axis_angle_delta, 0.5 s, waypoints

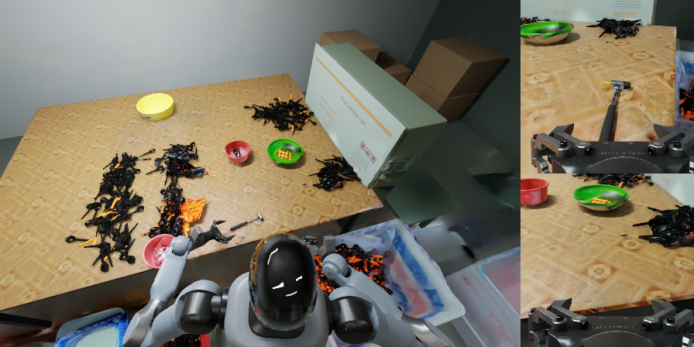R 418 -223 149, 79 9 -60, 13 -99 2, 103. L 451 223 63, 56 -69 -45, -78 -62 -2, 103. Camera -101 44 1251, 63 2 -78, 4 -100 1

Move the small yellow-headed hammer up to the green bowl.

left position: 1.2 1.0 -2.7; rotation: 0.17 0.24 -0.96 10.6
